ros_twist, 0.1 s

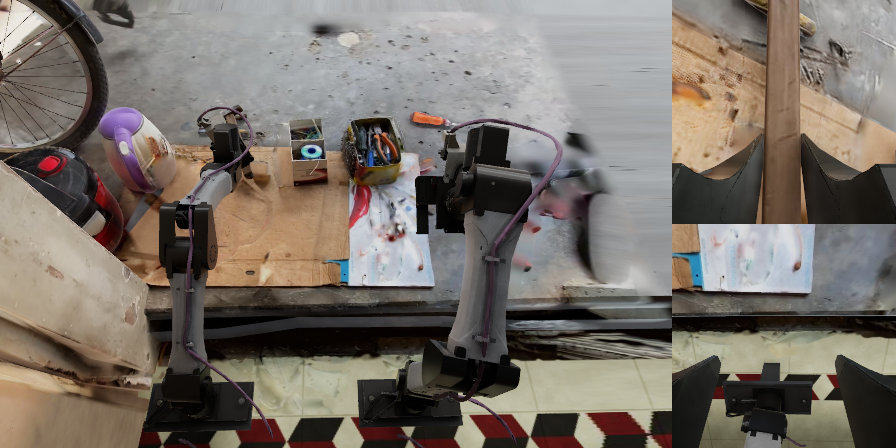R 267 -270 302, 46 2 -89, 0 -100 -2, 87. L 672 207 45, 86 13 -50, 33 -88 34, 26. Camera -105 -46 946, 51 -2 -86, -2 -100 2

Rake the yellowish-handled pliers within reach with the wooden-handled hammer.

right_twist: {linear: {x: 0.000, y: 0.000, z: 0.000}, angular: {x: 0.00, y: 0.00, z: 0.00}}
right_gripper: {position: 0.087}
left_twist: {linear: {x: -0.174, y: -0.002, z: 0.000}, angular: {x: -0.05, y: 0.11, z: 0.02}}
left_gripper: {position: 0.000}
